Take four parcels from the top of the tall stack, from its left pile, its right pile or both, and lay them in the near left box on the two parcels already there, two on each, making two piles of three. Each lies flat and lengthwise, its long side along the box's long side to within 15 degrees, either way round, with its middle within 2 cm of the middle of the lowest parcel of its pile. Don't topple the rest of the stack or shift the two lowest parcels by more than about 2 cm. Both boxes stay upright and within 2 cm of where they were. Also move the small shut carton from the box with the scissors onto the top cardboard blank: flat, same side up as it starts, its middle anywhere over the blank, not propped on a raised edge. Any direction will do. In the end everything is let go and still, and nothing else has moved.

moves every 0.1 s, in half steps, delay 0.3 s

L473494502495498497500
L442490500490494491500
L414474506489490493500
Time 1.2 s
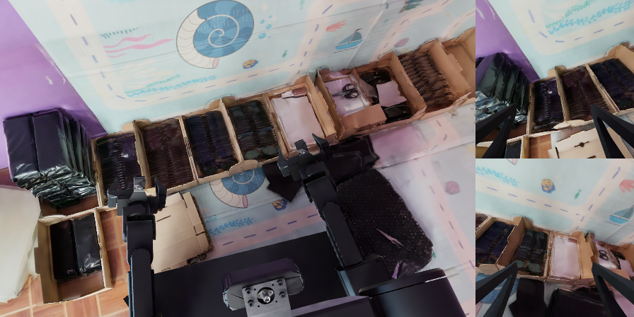C569 R545724345477538590590473534099e594716235 L433724318475539589594531512099e443716198

L403470507489488495500
L422476506491492494500
L425484502491492494500
L418490500487492493500
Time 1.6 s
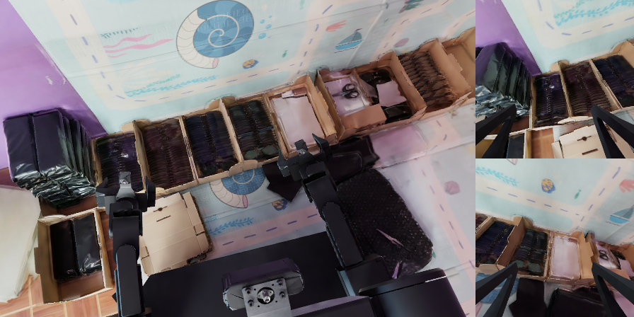C569 R545724345477538590590473534099e594716235 L425723318476548584596525513099e438714201

L419488501487490493500
L417484504489490493500
L420486505488492491500
L419488501487490495500
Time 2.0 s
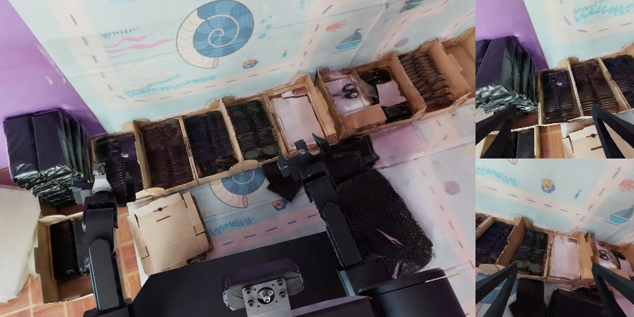C569 R545724345477538590590473534099e594716235 L413720319476556579597520515099e430712205

L415484502489490493495
L419488501486492488495
L419488501487490493500
L416484500489488493500
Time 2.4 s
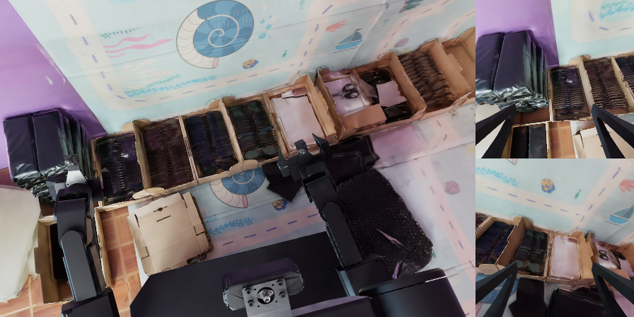C569 R545724345477538590590473534099e594716235 L400716320476563574597515518098e422708210

L421488501486490488500
L422490499488490491500
L416484500489490493500
L418490496486490490500
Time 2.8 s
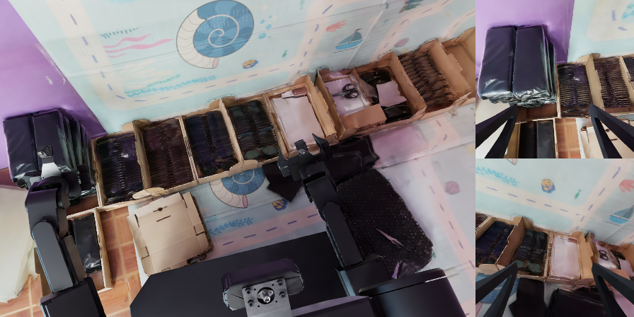C569 R545724345477538590590473534099e594716235 L389714321478570568597511521094e416704214

L422490499486490490500
L424486500488490491500
L431492497488492489500
L435494496490492491500
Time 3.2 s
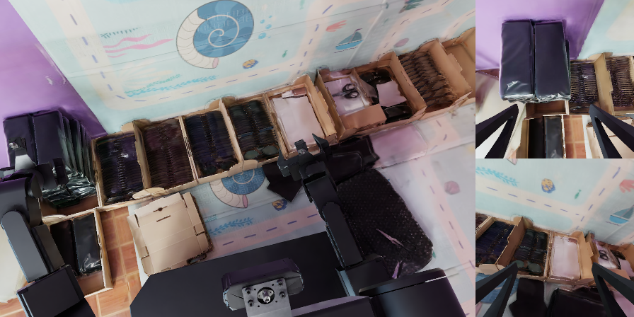C569 R545724345477538590590473534099e594716235 L374711322479577560597507525094e408697221

L446496495491492494500
L460500496491494494500
L470502497493496494500e474466506
L472500497495496495500e473468502
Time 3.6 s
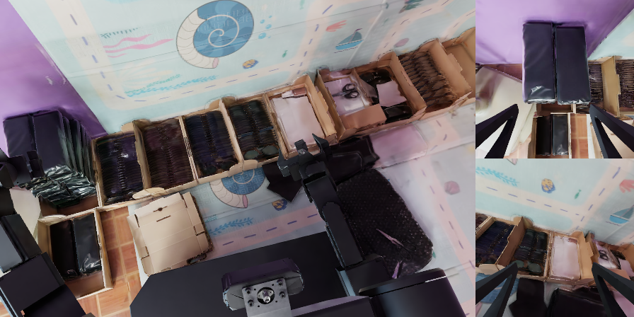C569 R545724345477538590590473534099e594716235 L363708322481581555596503528094e402690226

L469500490492496500500
L475500494495496497500
L480500497495498497500
L477500494495496497500
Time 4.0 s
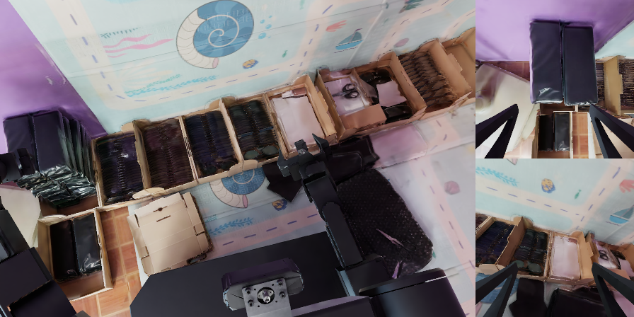C569 R545724345477538590590473534099e594716235 L358707322483584551595501530094e398685228

L476498496
L485500494
L489504493e489486495
L493504494e489488493
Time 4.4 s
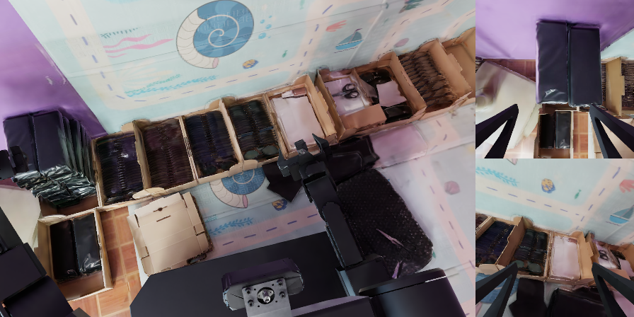C569 R545724345477538590590473534099e594716235 L355706323484586549595500532094e396682230

L490504491
L492502492
L493504494
L493502494
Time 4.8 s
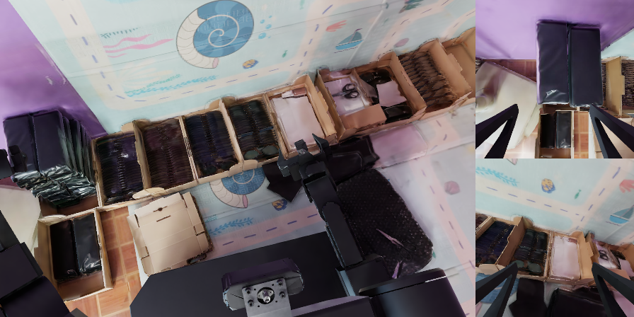C569 R545724345477538590590473534099e594716235 L354706323484586549595500531094e395681230

L495502495
hold
hold
hold
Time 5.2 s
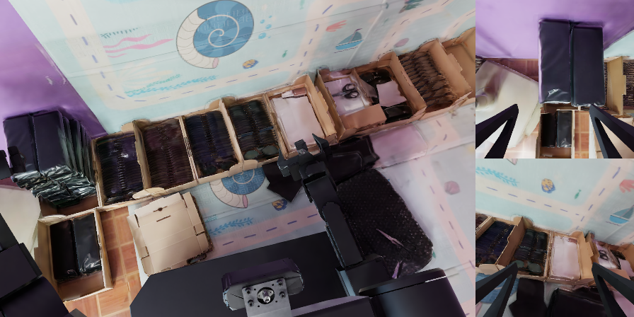C569 R545724345477538590590473534099e594716235 L353706322484586548595500531094e395680229

hold
L494518515500500500494
L490536533500500500494
L487546538497498497495
L494544540
L502542535
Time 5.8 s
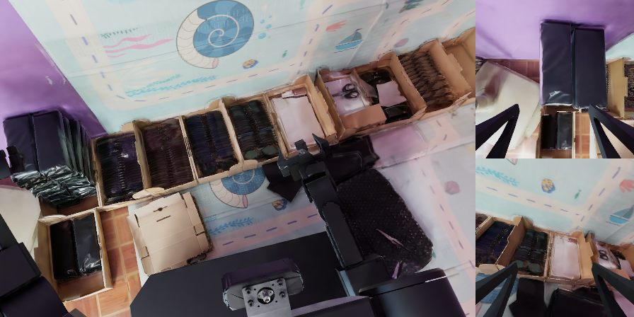C569 R545724345477538590590473534099e594716235 L351708323483586549595501532090e395679231

L502536527
L501528523
L501522521
L504518517
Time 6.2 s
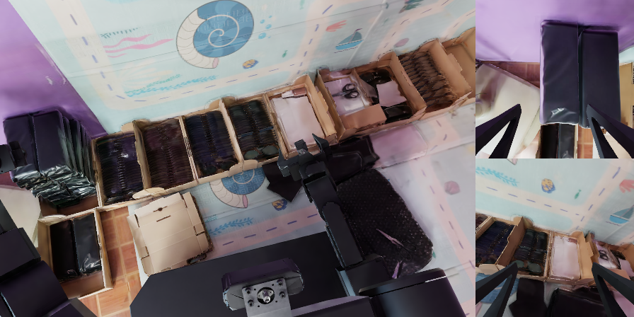C569 R545724345477538590590473534099e594716235 L349715330483586548594500533087e395676238

L506516518
L506514518
L507512520
L506512518
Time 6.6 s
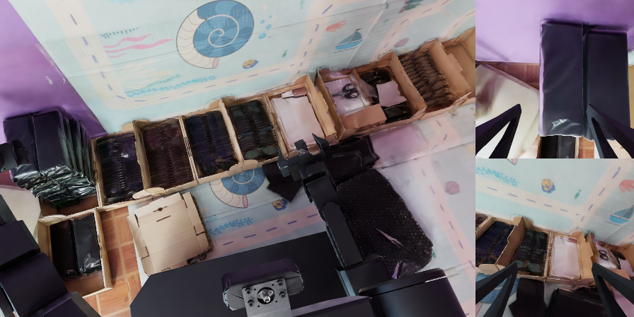C569 R545724345477538590590473534099e594716235 L347718332483586548594500534087e395674241

L509510515
L510506511
L510502509
L510498511
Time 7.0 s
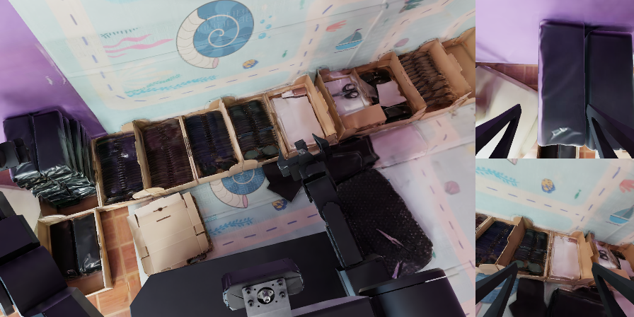C569 R545724345477538590590473534099e594716235 L347721334483586547594500534087e395672244

L510498511
L508498510
L503498505
hold
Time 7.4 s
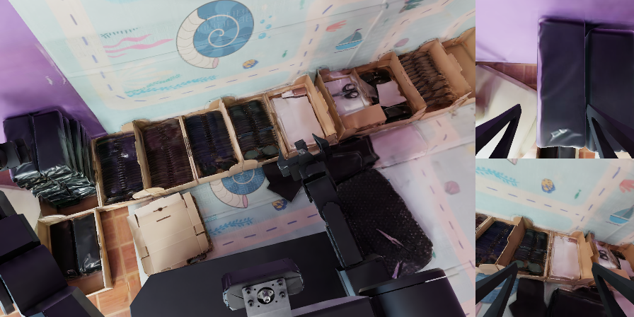C569 R545724345477538590590473534099e594716235 L347721334483587547594500534087e395672245

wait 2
L499508504
L498518508
L501516504
L501518502
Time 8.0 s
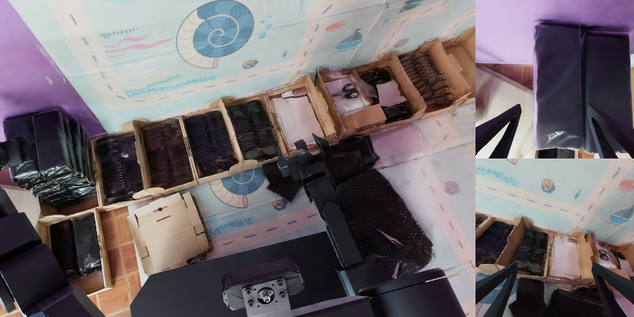C569 R545724345477538590590473534099e594716235 L348721335484586548594500533087e396672246

L497518503
L497518503
L499518504
L500520502
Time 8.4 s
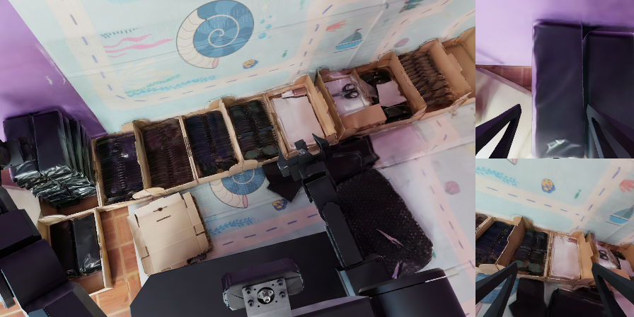C569 R545724345477538590590473534099e594716235 L347723337483586548594500533087e396670248

L498520501
L500512500
L502506499
L502504499
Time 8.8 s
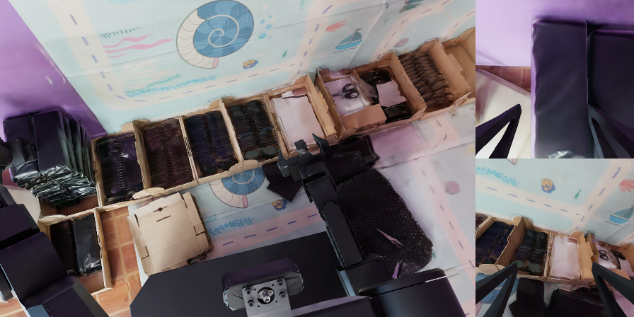C569 R545724345477538590590473534099e594716235 L346726338483586548595500533087e396668251

L502504499
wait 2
L501500502502500500460
L501500502502500500460
L502500500500500500460
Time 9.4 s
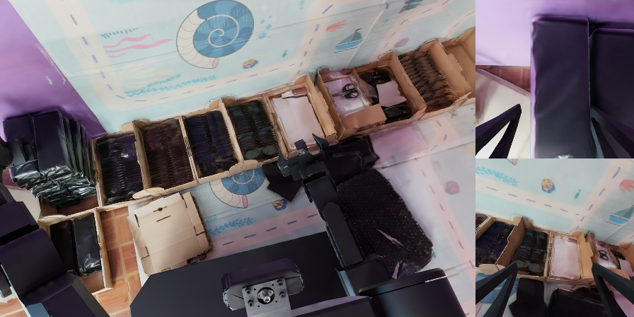C569 R545724345477538590590473534099e594716235 L346727338483586548594500533087e396666252

L500500500500500500460
L500498502502502500460
L500500500500500500460
hold
